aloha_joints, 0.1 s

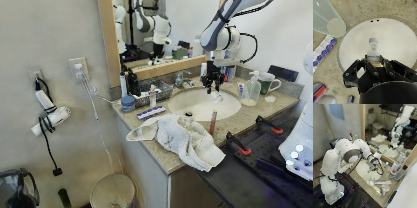R joints -22 28 7 -123 -3 138 -4, 489 -119 44, -21 7 -97, 17 98 3, 49. Camera -99 622 503, 72 -46 -51, -54 -84 -1
[-0.376, 0.483, 0.127, -2.154, -0.056, 2.411, -0.062, 0.56]

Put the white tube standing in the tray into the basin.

[-0.370, 0.645, 0.080, -2.010, -0.094, 2.356, -0.051, 0.10]
